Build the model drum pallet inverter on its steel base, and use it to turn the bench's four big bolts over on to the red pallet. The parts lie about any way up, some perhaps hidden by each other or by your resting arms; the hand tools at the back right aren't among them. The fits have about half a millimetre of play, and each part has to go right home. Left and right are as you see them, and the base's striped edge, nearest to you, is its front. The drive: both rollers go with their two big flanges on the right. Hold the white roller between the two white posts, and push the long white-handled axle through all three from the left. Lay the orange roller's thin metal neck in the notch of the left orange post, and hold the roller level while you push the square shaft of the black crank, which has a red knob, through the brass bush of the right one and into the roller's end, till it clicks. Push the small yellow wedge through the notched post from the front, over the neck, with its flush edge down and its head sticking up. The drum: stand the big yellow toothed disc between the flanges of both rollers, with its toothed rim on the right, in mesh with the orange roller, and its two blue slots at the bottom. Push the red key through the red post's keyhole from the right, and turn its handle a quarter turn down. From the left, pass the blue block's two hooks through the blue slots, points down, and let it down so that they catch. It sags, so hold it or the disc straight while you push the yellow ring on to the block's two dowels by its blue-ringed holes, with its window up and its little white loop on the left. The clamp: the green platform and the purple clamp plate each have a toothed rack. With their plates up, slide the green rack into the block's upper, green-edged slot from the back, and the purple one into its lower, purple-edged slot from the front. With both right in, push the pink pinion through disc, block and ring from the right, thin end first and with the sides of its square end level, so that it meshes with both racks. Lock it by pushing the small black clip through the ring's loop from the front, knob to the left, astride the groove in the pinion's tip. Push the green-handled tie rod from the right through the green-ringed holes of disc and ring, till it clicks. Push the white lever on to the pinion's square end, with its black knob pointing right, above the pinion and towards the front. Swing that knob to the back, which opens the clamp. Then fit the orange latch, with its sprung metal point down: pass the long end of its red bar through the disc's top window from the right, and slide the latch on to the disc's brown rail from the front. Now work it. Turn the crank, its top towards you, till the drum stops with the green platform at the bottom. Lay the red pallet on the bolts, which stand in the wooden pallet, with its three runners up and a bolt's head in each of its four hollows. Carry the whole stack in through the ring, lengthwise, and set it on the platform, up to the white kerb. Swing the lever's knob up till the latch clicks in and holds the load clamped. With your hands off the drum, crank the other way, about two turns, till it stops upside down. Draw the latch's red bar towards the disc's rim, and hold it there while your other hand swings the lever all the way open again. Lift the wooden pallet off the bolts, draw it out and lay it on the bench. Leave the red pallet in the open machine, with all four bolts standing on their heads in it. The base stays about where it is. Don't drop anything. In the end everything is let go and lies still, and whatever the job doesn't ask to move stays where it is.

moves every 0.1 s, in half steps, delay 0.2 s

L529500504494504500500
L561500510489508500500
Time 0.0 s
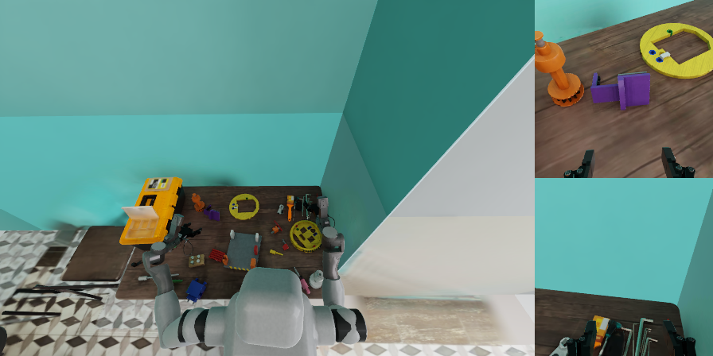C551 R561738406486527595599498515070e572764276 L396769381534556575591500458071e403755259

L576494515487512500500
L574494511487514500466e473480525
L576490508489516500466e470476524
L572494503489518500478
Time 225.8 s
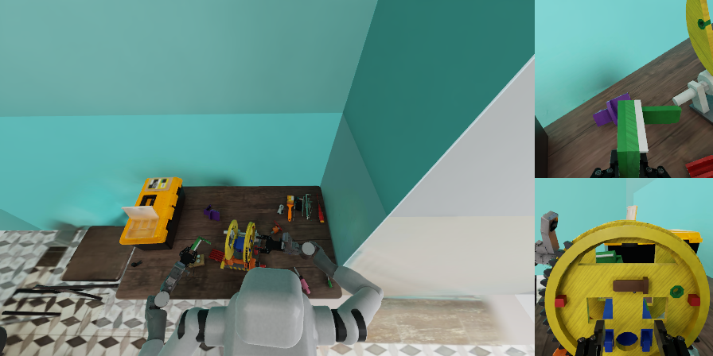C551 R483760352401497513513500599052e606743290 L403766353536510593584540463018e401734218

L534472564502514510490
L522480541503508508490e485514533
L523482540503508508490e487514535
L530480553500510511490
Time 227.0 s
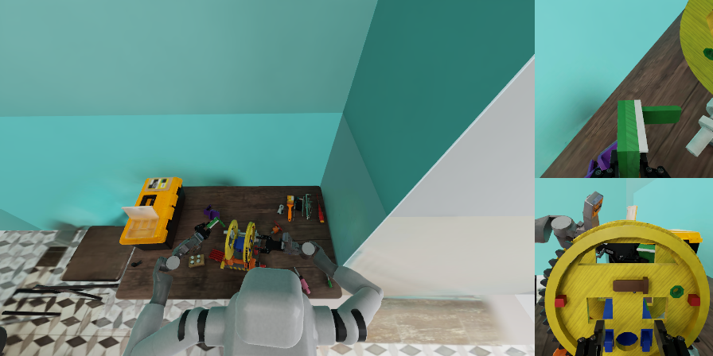C551 R483760352401497513513500599052e606743290 L421758380551525582563555445018e386735245

L541470553497510520490
L545468552496510523490e486492573
L549474552491510527490
L539468541496508518490
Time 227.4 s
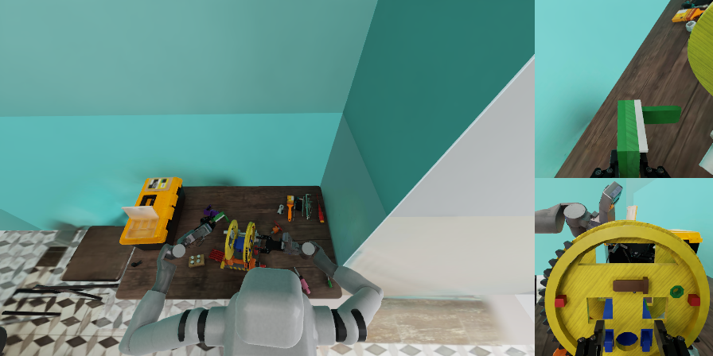C551 R483760352401497513513500599052e606743290 L428758389551539577551559437018e382733256

L540468539495506521490
L546478543487506528490
L556468543488508530490
L556464541487508528490
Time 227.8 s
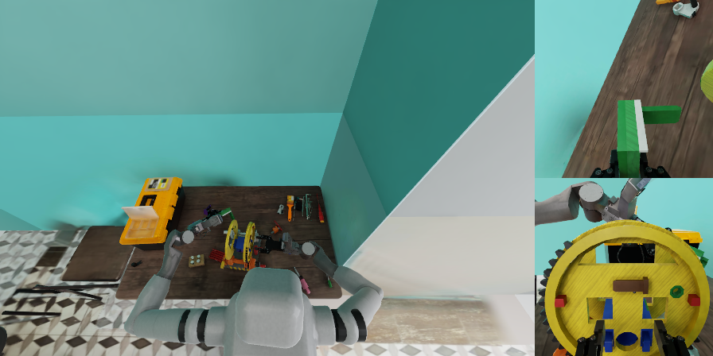C551 R483760352401497513513500599052e606743290 L436756396545555570536560429018e383731271

L555470533485508529490
L554470531485506529490
L553474523484506527490
L552476519484506527490
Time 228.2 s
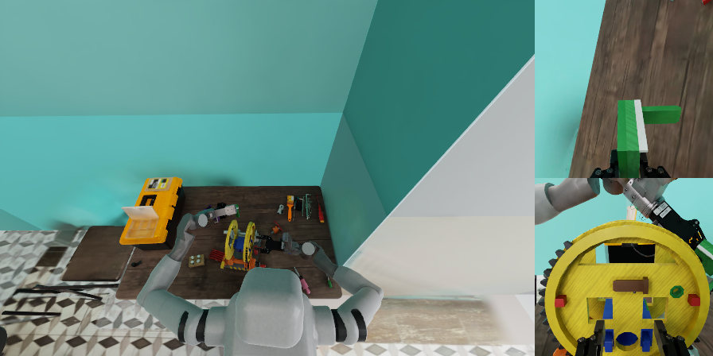C551 R483760352401497513513500599052e606743290 L446753402534573559520556420018e388728291

L548480514483504528490
L547482511481504528490e539428584
L544484503481504528490e536406574
L534486500481504530490
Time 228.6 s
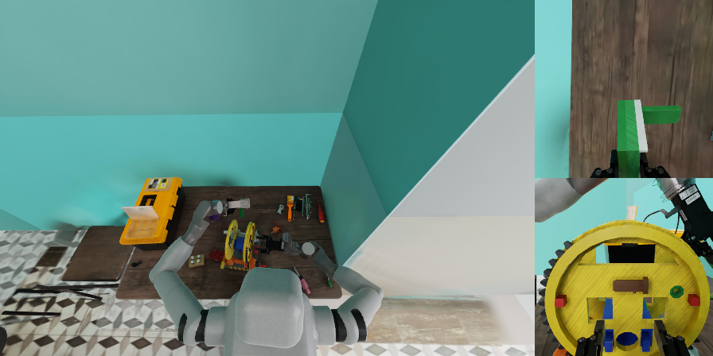C551 R483760352401497513513500599052e606743290 L455752403519587546507545411018e396717308

L532488495481504530490
L527490492481502530490
L520492486479502531490
L518494480479502531490e582376532
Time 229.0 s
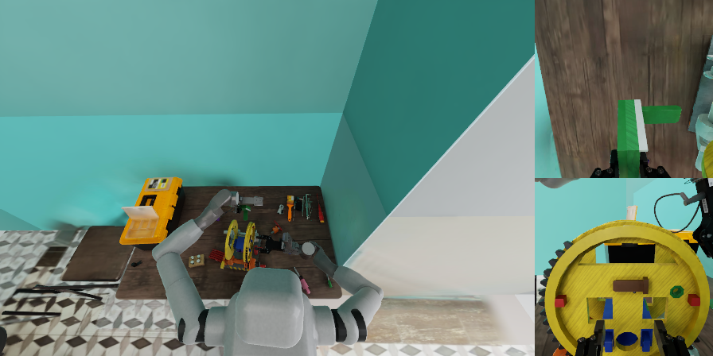C551 R483760352401497513513500599052e606743290 L463753399503596529497530404018e405696320

L510496475480504533490
L502498471481504530490
L500498483490502519490
L493498488497502514490
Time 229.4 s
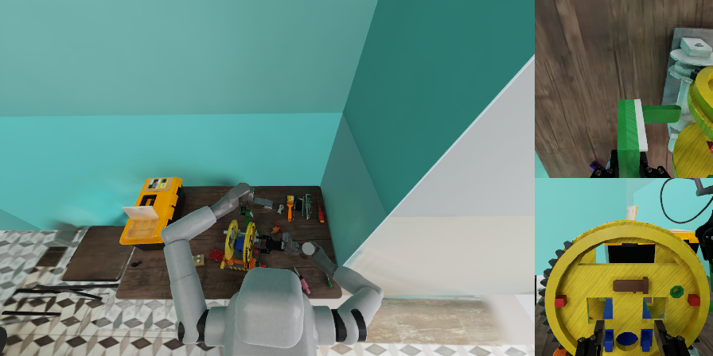C551 R483760352401497513513500599052e606743290 L467755391484598511491510401018e419677326

L494504479495502508490
L498504477495504508490
L498502484496504508490e522472496
L500500487496504506490e524472495
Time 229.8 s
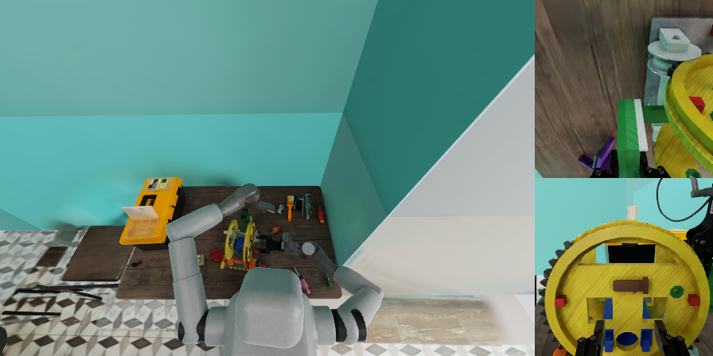C551 R483760352401497513513500599052e606743290 L465756387477597507490505401018e425671326

L497498492498502505490
L497500492498502505490
L498500490
L500500489498502505490e523472494
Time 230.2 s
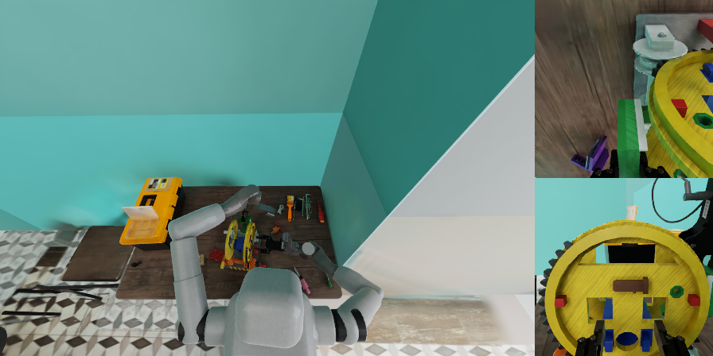C551 R483760352401497513513500599052e606743290 L464757384474596504489501401018e429667325

L502498495e529468492
L496492508
L498494507
L502496506
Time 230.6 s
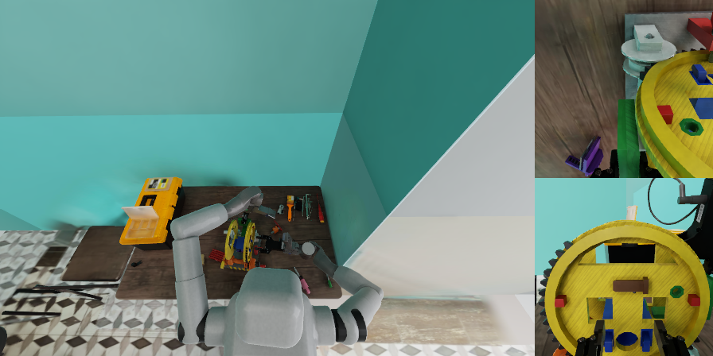C551 R483760352401497513513500599052e606743290 L464758382472596502488498401018e431664325

L503496503
L503496503
L503496503
L503496503
L503496503
L503494503
L503494503
L503496503
L503498503
hold
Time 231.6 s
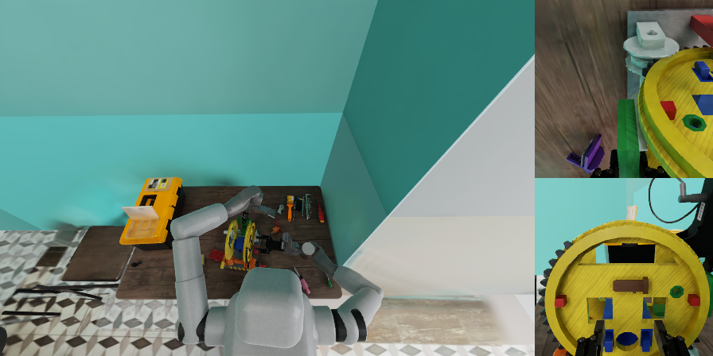C551 R483760352401497513513500599052e606743290 L464757383472596503488499401018e431664324

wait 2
L500498496
L498498490501502497490
L498498490
L500496494e504484492
L502496495e510482492
L495496498
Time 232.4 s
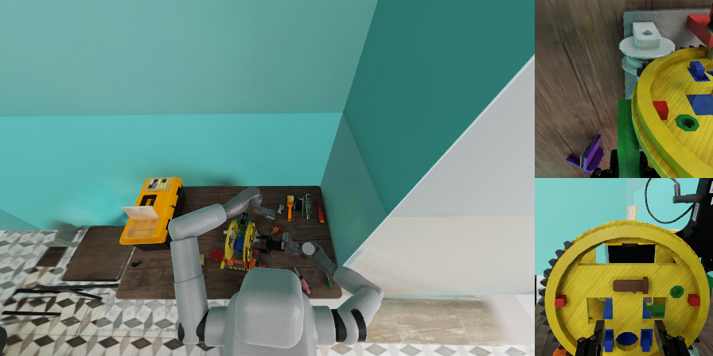C551 R483760352401497513513500599052e606743290 L465758381474596503487499401018e430663324

L499498496
L500500494
L498498494
L498498494
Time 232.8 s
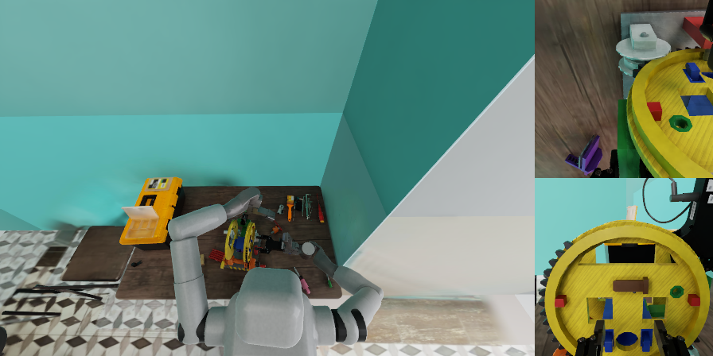C551 R483760352401497513513500599052e606743290 L464757380473596503487500401018e431661323

L498498494497500499490
L500500494
L499500492e507490495
L498500490e507490495
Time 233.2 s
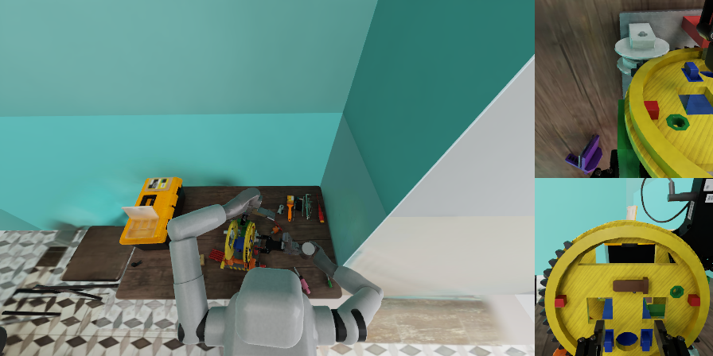C551 R483760352401497513513500599052e606743290 L464757380473596504486500401018e431660322

L498500484
L499504479496500501490
L496504484
L496502482
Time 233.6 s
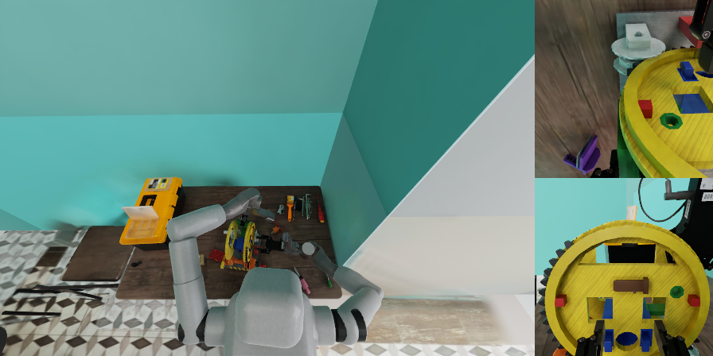C551 R483760352401497513513500599052e606743290 L464757378473596503486499401018e431659322

L500500500
L500500500
hold
hold
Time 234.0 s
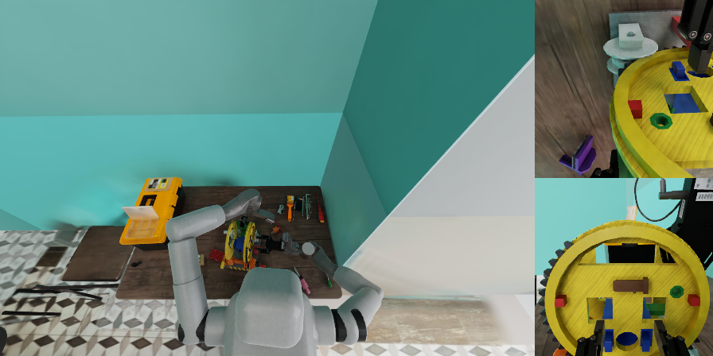C551 R483760352401497513513500599052e606743290 L464757377473596502487498401018e431658321

hold
hold
L498500494
L498502488498500501490
L499502485496498501490
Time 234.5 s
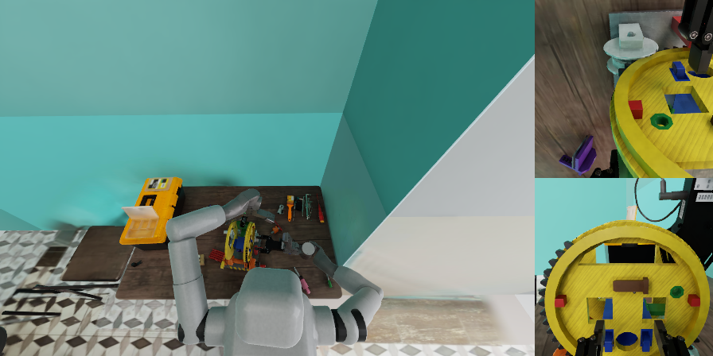C551 R483760352401497513513500599052e606743290 L464757376473596502487498401018e431658321

L498502484
L496502484
L498502484
L498502484
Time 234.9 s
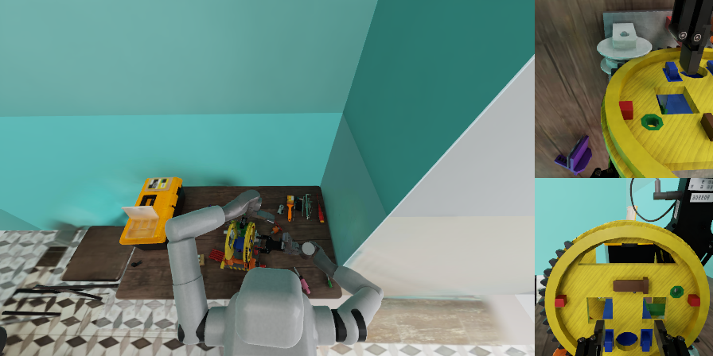C551 R483760352401497513513500599052e606743290 L463757374472596501488497401018e430658321

L498502484
L498502484
L498502484
L498502482
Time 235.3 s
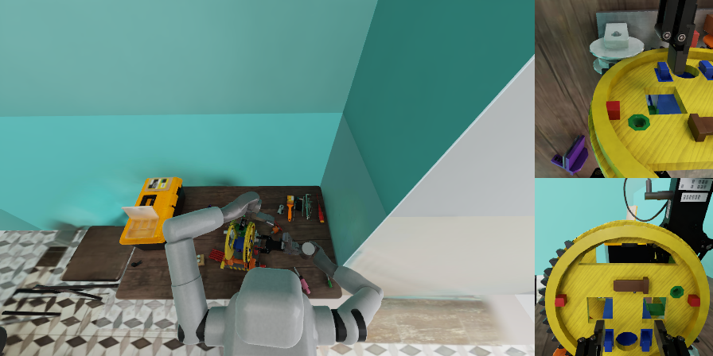C551 R483760352401497513513500599052e606743290 L463757372472596501488497401018e429657320

L498502482
L498502484
L498502482
L498502484
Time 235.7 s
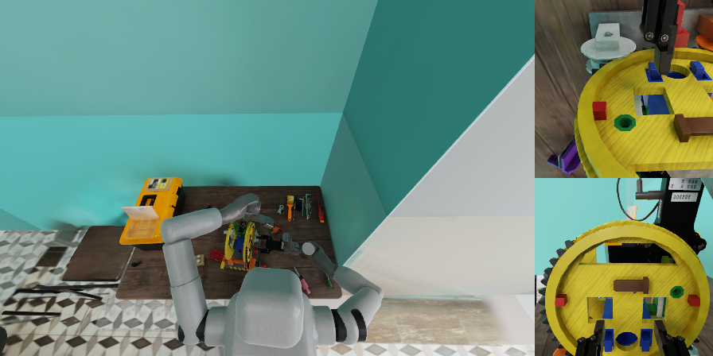C551 R483760352401497513513500599052e606743290 L462757369472596501488497401018e427656319

L498502484
L498502482
L498502482
L499502485
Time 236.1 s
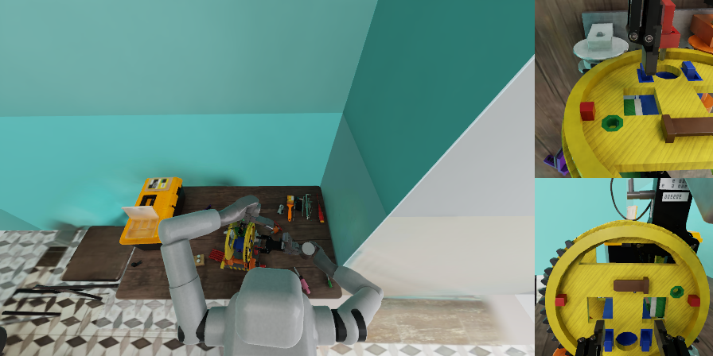C551 R483760352401497513513500599052e606743290 L462757367472596501488498401018e426656318

L498502490
L498504490
L498502490
L498502490e505492496
